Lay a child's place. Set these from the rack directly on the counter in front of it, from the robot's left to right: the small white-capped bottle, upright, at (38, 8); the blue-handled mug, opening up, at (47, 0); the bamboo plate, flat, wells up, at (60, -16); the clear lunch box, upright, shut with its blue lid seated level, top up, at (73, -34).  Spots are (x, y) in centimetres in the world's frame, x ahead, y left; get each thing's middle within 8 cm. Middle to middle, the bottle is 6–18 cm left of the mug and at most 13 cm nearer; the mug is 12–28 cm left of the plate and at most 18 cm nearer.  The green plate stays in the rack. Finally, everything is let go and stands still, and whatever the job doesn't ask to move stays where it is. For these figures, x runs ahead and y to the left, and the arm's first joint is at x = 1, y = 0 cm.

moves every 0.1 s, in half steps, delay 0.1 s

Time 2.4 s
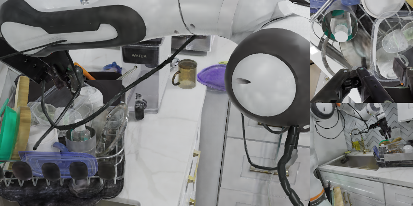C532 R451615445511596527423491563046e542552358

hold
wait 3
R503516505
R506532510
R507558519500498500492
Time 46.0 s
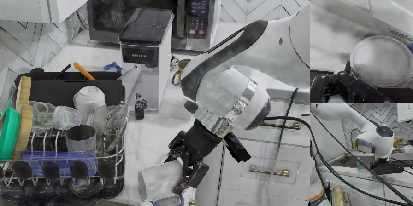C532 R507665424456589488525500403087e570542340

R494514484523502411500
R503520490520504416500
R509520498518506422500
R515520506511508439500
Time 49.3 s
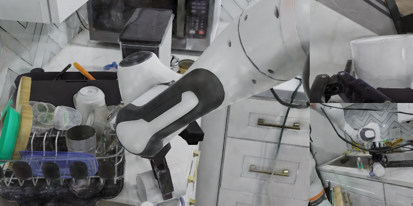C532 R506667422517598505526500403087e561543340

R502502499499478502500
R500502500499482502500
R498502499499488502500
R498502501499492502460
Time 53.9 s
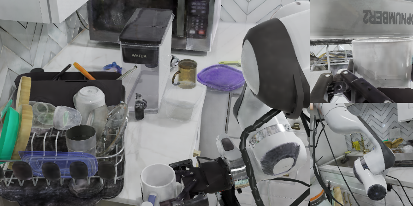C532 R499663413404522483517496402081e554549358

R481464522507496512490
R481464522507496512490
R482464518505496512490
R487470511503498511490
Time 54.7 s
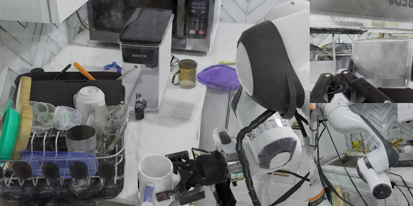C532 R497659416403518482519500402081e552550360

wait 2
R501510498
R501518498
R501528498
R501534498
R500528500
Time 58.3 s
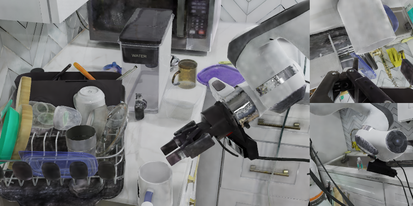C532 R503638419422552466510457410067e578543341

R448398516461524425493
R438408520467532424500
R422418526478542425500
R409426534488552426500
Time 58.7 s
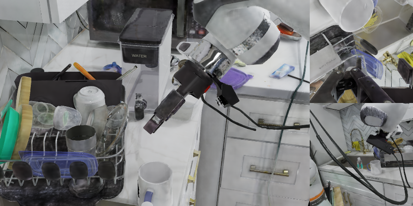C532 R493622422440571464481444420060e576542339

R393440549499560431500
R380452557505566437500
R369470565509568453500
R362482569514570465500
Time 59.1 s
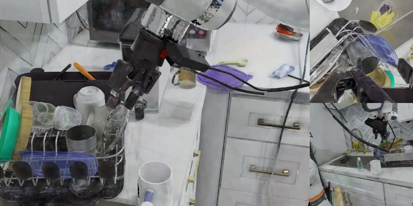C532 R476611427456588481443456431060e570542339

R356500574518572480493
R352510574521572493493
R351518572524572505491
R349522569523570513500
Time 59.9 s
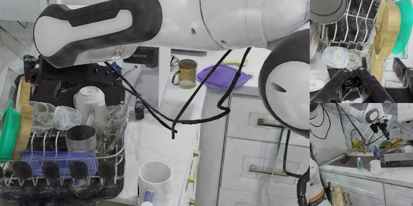C532 R433617444455586525412463470046e548547346

R425546543504512501500
R444534536504508499500
R464514525502506501500
R477500514501506502500
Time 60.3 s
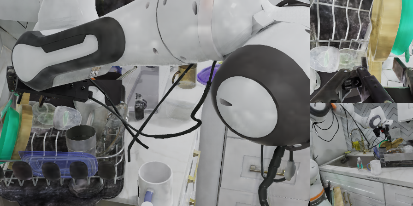C532 R425624449457586528411464472046e539551350

R485494508
R491492504
R493494502
R493498502
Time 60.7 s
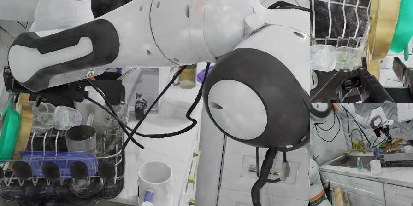C532 R423623450456585529411464472046e537552351

R496500501
R496500501
R496502501
hold
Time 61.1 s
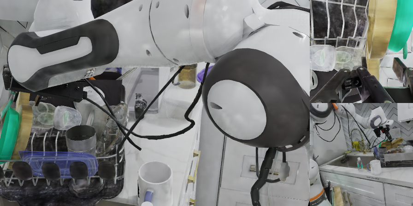C532 R423623450456585529411463474046e537552351

hold
hold
hold
hold
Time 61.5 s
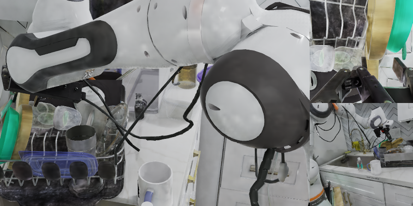C532 R422623450456585529411463474046e536552351

hold
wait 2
R496510507503500503500
R490522514509502507500
R483540522511502512500
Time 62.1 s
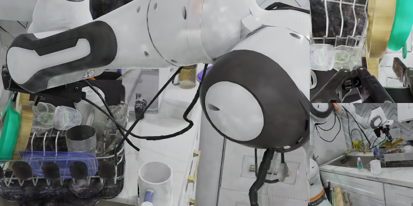C532 R422623451455584531411462474046e535553352

R480554526511502513500
R479560521507500510500
R479558517504498507500
R482546513
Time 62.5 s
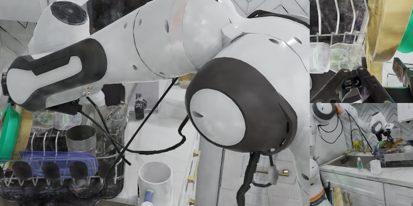C532 R418631455452580537412460474046e532556353

R484534514
R488518511
R491506508
R495498505
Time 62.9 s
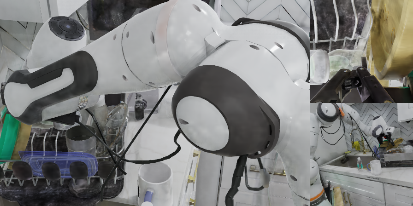C532 R416636457452579537412460474046e529558355

R497496503
R499498502499496502460
R499500502498496501460
R499500502499496502460
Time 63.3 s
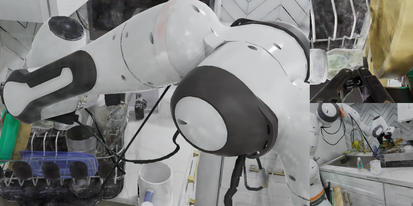C532 R416636457451579537413459473033e529558355

R499500502499498502468
R500500500500498500476
R500500500501498498476
R498500499501498498476
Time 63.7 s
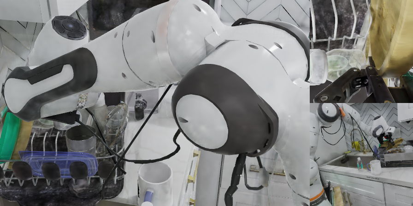C532 R416636457451579536413458473024e529558356

R498500499
hold
hold
hold
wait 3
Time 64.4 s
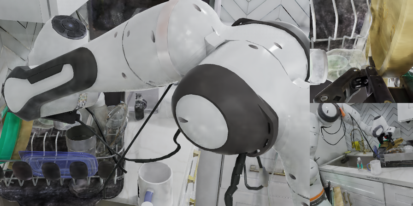C532 R416636457451579536413458473024e529558356

hold
R501490498
R502480499
R502468499
R504456499
R514434502
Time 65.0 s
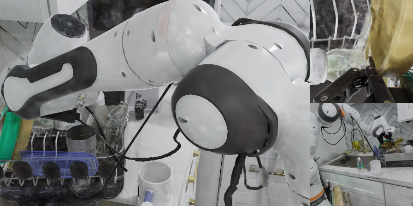C532 R416636457451580535413460472024e529558356

R522414502
R543384502
R561364497500504506490
R582354488496506505490
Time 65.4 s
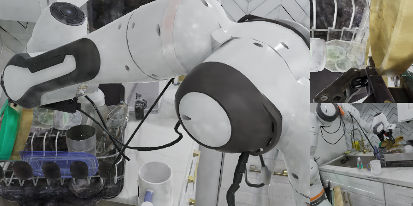C532 R418626459451579536413460470024e532556355

R595354481493508504490
R611370467479520502490
R625388461466530501490
R640408454449548498490
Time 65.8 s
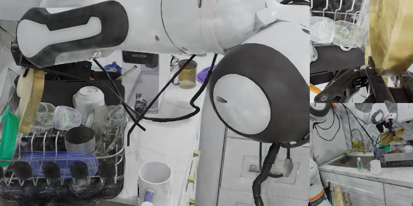C532 R430606458452581533412459475024e542550351

R649420451437562497490
R652430454430570497490
R649436457428574496490
R645450464426576498490
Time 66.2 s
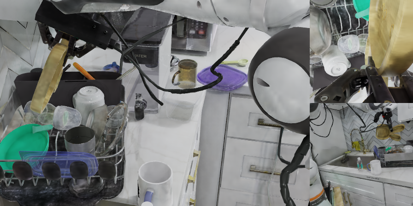C532 R451596452463591517409461513024e551546348

R635460470423576499490
R627474478423576499490
R621484484421578498490
R614496493422578497490
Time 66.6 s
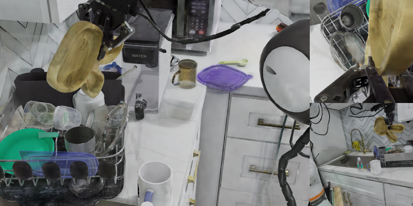C532 R470592448467594496418473550024e554546349

R610504502422576497490
R607508505423576495490
R606508507421576494490
R606508507421576494490
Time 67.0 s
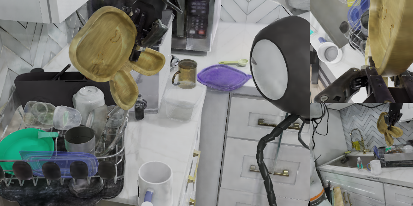C532 R490594447462587469443504582024e555548356

R604508507421574494490
R600516506419572494490
R596522506416570495490
R590536507414568496490
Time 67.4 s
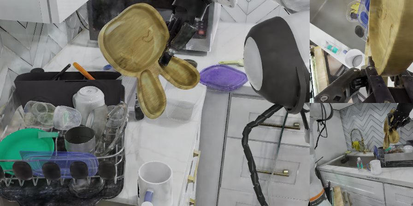C532 R507598448450572452471538588024e556552365

R585548509411566498490
R576564509408562501490
R569574507407560505490
R563588505404558508490
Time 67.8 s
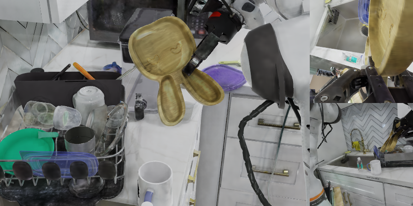C532 R520608451434550443494571570024e559558376

R559596506404556510490
R554600507403552512490
R550600508405550513490
R538604507416544511490
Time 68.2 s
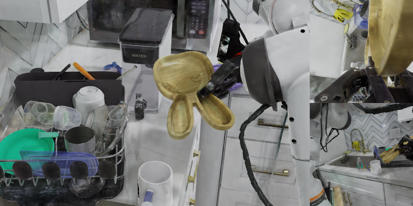C532 R529627453418521447502594534024e562568387

R526608505426536510490
R505614504446526507490
R491618502459518505490
R480608503472510503490
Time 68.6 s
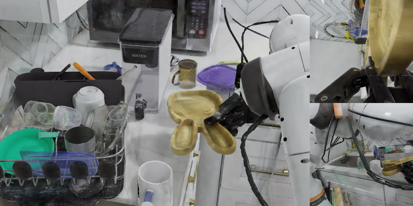C532 R533647454411505455500599510024e564578396

R477598506481508501490
R483568508488506499490
R491542510492504498490
R499512512494504498490
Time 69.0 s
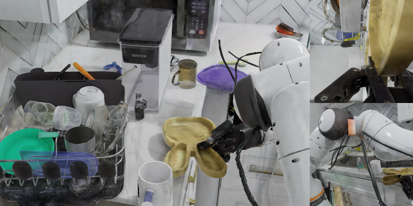C532 R529664453410500457499600502024e563588401

R504492514494504498490
R507484512494506498490
R506482510494506498490
R506482508492506498490
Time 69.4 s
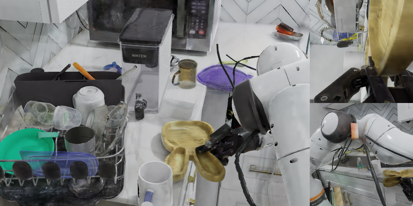C532 R529667454410501456499600503024e563590402

R504482507492506498490
R503484505492506498490
R499484504492504498490
R498486501494502498490
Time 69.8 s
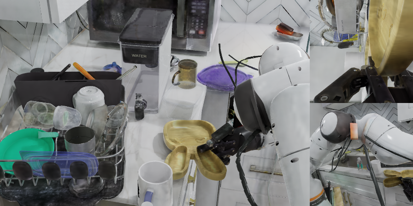C532 R530666455409500458499600501024e564590402

R496488499
R496492499
R497498497
R499502496
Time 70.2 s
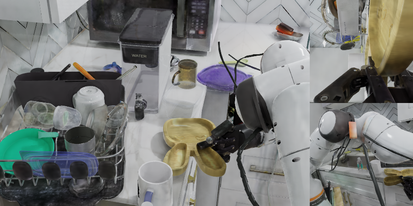C532 R529664456409500458500600500024e564589402

R500504494
R501502496
hold
hold
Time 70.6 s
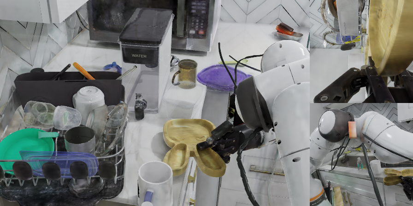C532 R529665455409500458500600499024e564589402

hold
hold
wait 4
R495512496501500498490
R488520497499500498490
